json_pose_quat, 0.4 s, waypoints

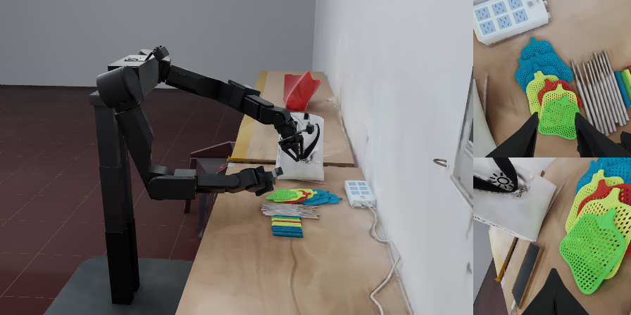R 513 0 77, 46 80 -38, 36 -56 -75, 0. L 617 24 177, 43 -15 -89, -33 -94 0, 39. Camera 573 -1763 821, -10 93 -34, 99 11 0
{"right": {"position": [0.513, 0.000, 0.077], "rotation": [0.469, -0.828, -0.045, -0.303], "gripper": 0.000}, "left": {"position": [0.617, 0.024, 0.177], "rotation": [0.040, 0.959, -0.163, 0.230], "gripper": 0.039}}

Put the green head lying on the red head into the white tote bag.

{"left": {"position": [0.611, 0.007, 0.103], "rotation": [0.044, 0.954, -0.221, 0.198], "gripper": 0.043}}
